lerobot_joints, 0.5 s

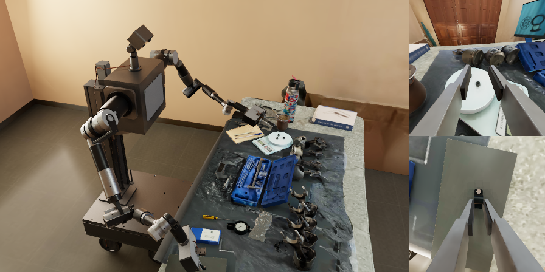R joints 129 -60 -58 -74 20 112 -55, 596 -678 76, 31 14 -94, 37 -93 -1, 11. L joints -96 -52 129 -105 36 24 -72, 735 356 113, 93 -29 -23, -29 -96 0, 25. Torso joints 465. Base. Head 0 43. Camera 863 -1538 1304, -23 79 -56, 96 28 0
{"right_j1.pos": 128.6, "right_j2.pos": -59.6, "right_j3.pos": -58.3, "right_j4.pos": -74.3, "right_j5.pos": 20.4, "right_j6.pos": 112.2, "right_j7.pos": -55.1, "right_grip.pos": 14, "left_j1.pos": -96.1, "left_j2.pos": -52.5, "left_j3.pos": 129.5, "left_j4.pos": -104.8, "left_j5.pos": 35.6, "left_j6.pos": 24.2, "left_j7.pos": -72.2, "left_grip.pos": 30, "t1.pos": 464.9, "forward.pos": 0.0, "left.pos": 0.0, "turn_left.pos": 0.0, "pan.pos": 0.0, "tilt.pos": 43.0}

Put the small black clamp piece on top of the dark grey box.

{"right_j1.pos": 128.3, "right_j2.pos": -59.4, "right_j3.pos": -58.1, "right_j4.pos": -72.6, "right_j5.pos": 20.3, "right_j6.pos": 110.3, "right_j7.pos": -55.5, "right_grip.pos": 0, "left_j1.pos": -96.1, "left_j2.pos": -52.5, "left_j3.pos": 129.5, "left_j4.pos": -104.8, "left_j5.pos": 35.6, "left_j6.pos": 24.2, "left_j7.pos": -72.2, "left_grip.pos": 30, "t1.pos": 464.9, "forward.pos": 0.0, "left.pos": 0.0, "turn_left.pos": 0.0, "pan.pos": 0.0, "tilt.pos": 42.9}
